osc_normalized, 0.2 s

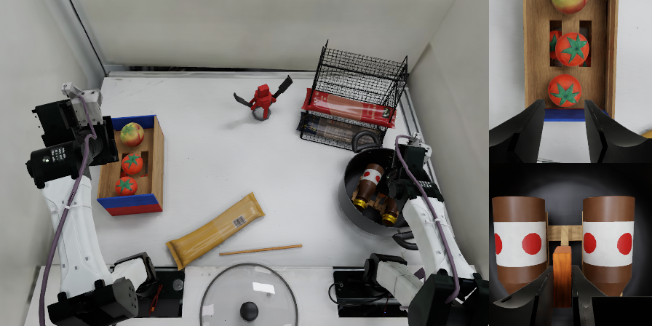R 250 -367 100, 57 -32 -76, -50 -86 -1, 14. L 260 371 274, 70 8 -71, 11 -99 0, 36. Camera -155 46 951, 49 -1 -87, 0 -100 1

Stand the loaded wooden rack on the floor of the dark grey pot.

[0.000, 0.000, 0.000, 0.000, 0.000, 0.000, 1.00, 0.000, 0.000, 0.000, 0.000, 0.000, 0.000, 0.19]
